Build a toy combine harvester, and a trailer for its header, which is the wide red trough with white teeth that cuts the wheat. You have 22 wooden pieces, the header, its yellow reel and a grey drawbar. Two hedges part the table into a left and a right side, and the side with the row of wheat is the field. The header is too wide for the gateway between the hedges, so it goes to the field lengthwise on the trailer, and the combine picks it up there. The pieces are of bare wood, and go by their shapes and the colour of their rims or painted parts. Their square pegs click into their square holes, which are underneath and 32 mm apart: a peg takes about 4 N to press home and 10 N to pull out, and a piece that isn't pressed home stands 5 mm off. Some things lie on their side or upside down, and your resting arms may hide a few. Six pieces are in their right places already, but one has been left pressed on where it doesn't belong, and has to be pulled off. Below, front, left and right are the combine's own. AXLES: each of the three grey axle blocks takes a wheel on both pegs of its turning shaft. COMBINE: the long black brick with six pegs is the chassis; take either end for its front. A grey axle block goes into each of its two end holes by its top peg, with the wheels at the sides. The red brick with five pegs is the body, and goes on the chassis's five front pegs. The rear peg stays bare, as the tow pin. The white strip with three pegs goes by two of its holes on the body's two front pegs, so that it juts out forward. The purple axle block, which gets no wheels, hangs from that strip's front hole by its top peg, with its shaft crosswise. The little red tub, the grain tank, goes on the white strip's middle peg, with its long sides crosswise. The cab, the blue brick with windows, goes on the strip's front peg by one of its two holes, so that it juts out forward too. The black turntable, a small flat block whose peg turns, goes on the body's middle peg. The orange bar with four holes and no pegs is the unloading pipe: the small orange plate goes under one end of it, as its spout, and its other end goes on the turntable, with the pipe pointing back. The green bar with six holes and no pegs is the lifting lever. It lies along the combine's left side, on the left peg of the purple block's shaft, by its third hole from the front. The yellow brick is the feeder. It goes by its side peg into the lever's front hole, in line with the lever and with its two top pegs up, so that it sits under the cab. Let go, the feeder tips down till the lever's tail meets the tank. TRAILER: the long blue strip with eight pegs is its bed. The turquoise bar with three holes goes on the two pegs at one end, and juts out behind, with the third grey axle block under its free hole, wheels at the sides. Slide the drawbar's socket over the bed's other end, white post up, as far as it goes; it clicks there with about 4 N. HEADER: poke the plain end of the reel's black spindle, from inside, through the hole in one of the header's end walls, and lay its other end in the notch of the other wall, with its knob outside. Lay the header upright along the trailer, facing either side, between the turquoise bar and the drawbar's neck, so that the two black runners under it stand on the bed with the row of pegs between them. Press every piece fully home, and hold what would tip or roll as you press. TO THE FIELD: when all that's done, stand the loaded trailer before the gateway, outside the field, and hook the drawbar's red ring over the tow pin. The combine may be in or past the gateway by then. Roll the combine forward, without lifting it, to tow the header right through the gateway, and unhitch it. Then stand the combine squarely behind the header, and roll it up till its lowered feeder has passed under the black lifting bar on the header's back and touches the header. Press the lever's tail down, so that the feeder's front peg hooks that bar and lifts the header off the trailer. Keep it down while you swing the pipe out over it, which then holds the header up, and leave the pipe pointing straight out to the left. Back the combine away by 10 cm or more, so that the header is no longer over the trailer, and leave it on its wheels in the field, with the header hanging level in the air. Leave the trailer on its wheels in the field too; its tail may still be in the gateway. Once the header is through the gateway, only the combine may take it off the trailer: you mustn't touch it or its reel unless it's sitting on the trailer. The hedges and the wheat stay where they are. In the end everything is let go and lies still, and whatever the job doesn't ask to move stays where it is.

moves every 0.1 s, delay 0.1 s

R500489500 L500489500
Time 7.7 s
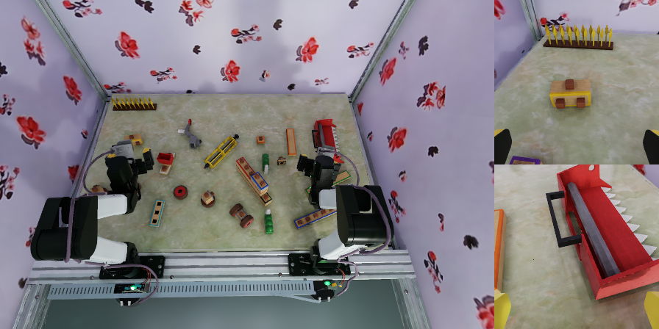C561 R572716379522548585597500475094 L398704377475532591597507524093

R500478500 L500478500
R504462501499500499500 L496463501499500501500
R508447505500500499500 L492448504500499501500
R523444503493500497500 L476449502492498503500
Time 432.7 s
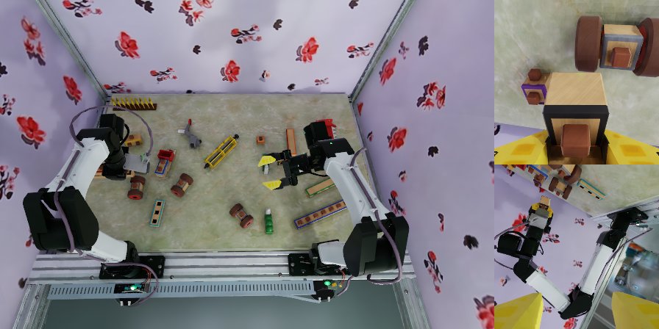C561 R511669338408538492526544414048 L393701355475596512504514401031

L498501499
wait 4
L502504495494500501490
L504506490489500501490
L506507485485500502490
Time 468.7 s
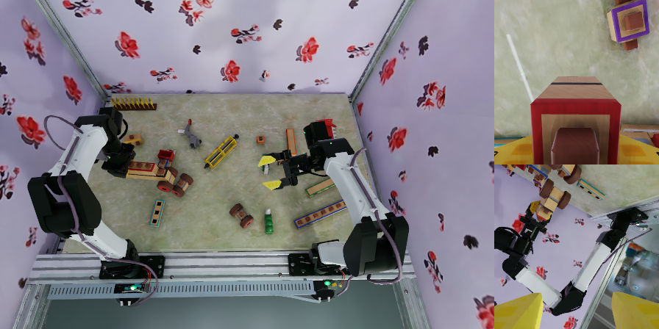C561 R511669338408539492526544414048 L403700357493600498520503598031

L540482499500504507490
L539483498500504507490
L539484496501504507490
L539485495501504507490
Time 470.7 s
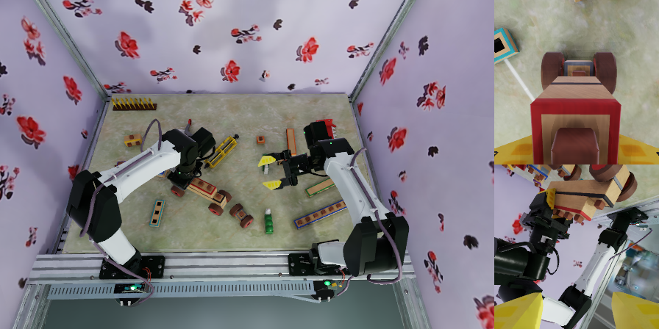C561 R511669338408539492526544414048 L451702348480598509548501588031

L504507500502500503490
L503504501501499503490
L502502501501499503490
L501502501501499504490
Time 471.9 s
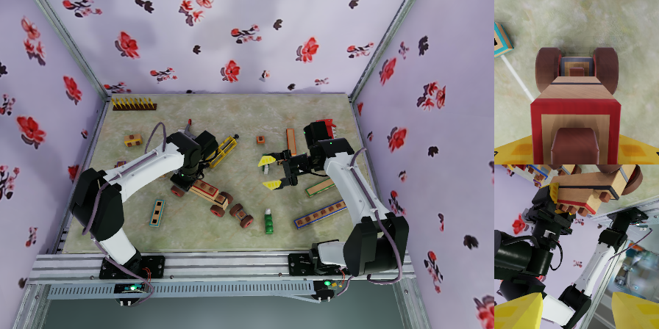C561 R511669338408539492526544414048 L452705348479597509548503588031

L493498508496501504490
L494497507496501504490
L495499503497501504490
L497500501497502503490
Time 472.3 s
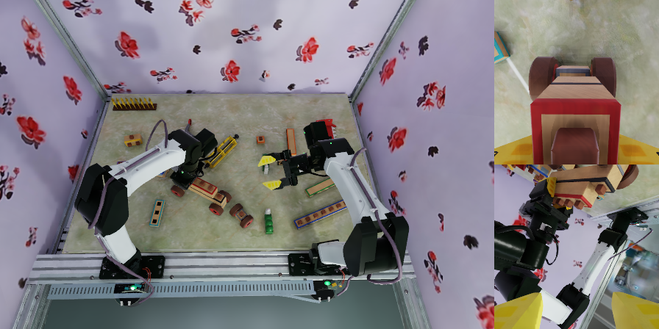C561 R511669338408539492526544414048 L450707351478597506547505588031

L498499499497502503490
L498499499498501503490
L498498499498501503490
L497498499498501503490
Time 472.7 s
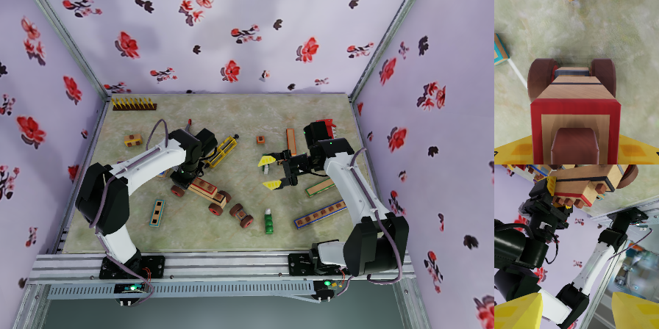C561 R511669338408539492526544414048 L450707351477597506548506587031

L497498499498501503490
L497498499498501503490
L498498499498501503490
L498498499498500503490
L498498499498500503490
L498498499498500503490
L498497500498500503490
L498497500
L498496499
L498496500
L498496500
L497496500
L496496500
L497496500
L497496500
L497496500
L497496500
L497496500
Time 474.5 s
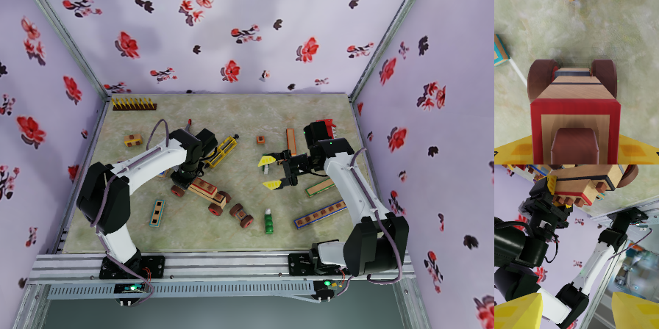C561 R511669338408539492526544414048 L450708351477597505548507587031

L497496500
L498497500
L498498500
L498499500
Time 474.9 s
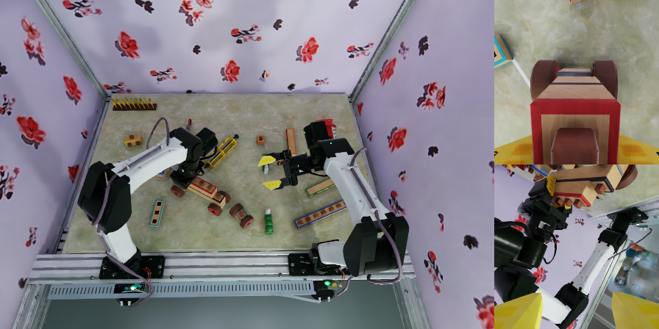C561 R511669338408539492526544414048 L450707351476597504548509587031

L498499500
hold
hold
hold
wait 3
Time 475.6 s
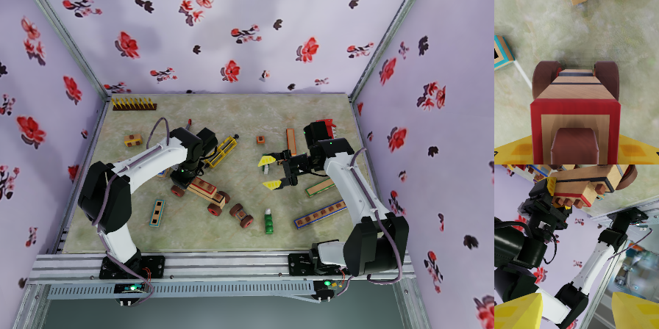C561 R511669338408539492526544414048 L449707351475597504548509587031

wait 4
L501501501
L501503501
L501504501
L501506501
L501507500
L501508500
L501508498
L500508497499500499490
L499508496
L498508495
L498508494
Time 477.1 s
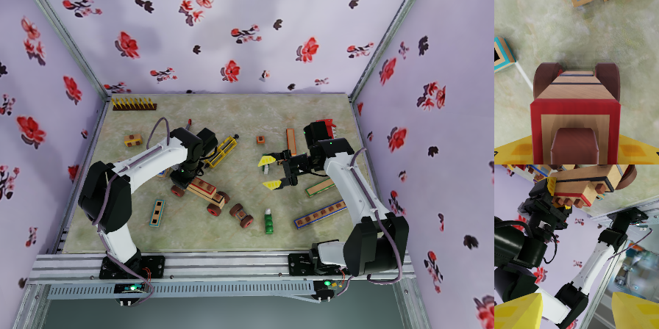C561 R511669338408539492526544414048 L449707350474597503548510587031

L499507495
L499505496
L499505496
L499505495
L499505495
L499506495501500498490
L500507495503500497490
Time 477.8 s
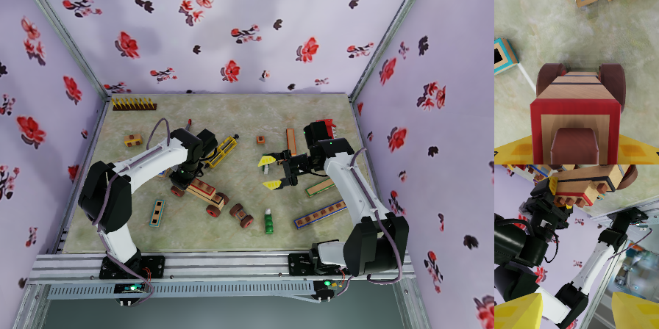C561 R511669338408539492526544414048 L448708350473596503548511587031

L500508495505500495490
L502508496506500494490
L504508496505500494490
L505508497505500494490
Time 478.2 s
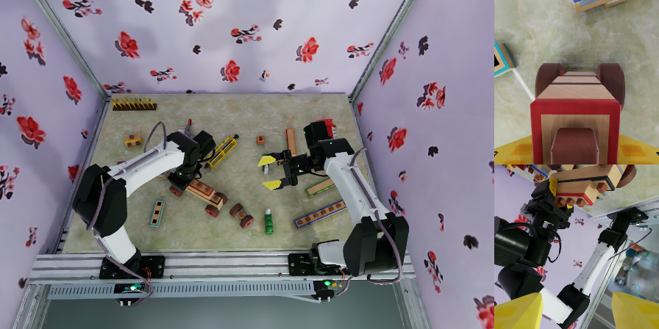C561 R511669338408539492526544414048 L447708350475596508548505587031

L505508497503500495490
L505508497502500496490
L506508498501500496490
L505508498501500496490
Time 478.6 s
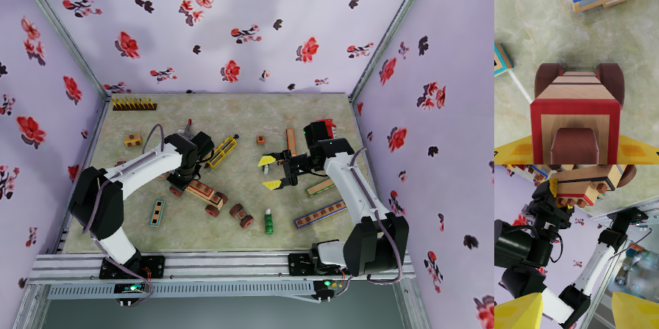C561 R511669338408539492526544414048 L447708350476597510548503587031

L506508497501500496490
L506508498501500496490
L506508498501500496490
L506508497501500496490
L506508498501500496490
L506508498501500496490
L506508498501500496490
L506508497501500496490
L505508498501500496490
L505508498500500497490
L505508498
L506508498
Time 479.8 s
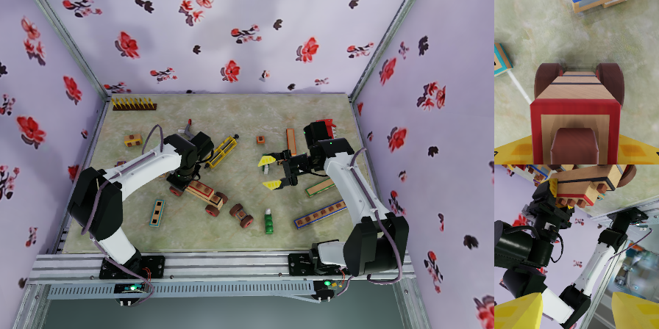C561 R511669338408539492526544414048 L447708350477597511549502587031

L504503498
L503499499500500499490
L501494500
L500490501500500500490
L500490501
L500491501
L500494501
L500495500
